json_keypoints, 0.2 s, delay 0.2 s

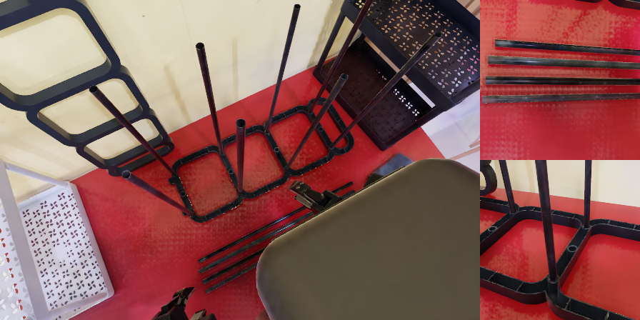R 200 -121 136, 75 26 -61, -58 -20 -79, 37. L 86 222 127, 19 -41 -89, -98 0 -21, 49. Camera 156 67 848, 25 -13 -96, -46 -89 0
{"right": {"points": [110.1, -151.9, 209.8, 216.3, -115.0, 158.9, 183.1, -126.5, 113.6]}, "left": {"points": [64.0, 271.1, 234.3, 52.5, 222.5, 119.8, 120.3, 222.4, 134.0]}}

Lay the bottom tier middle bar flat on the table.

{"right": {"points": [104.6, -155.9, 218.9, 210.0, -118.0, 167.0, 176.2, -130.0, 121.8]}, "left": {"points": [64.2, 271.2, 234.1, 52.1, 222.7, 119.5, 121.0, 222.5, 133.9]}}
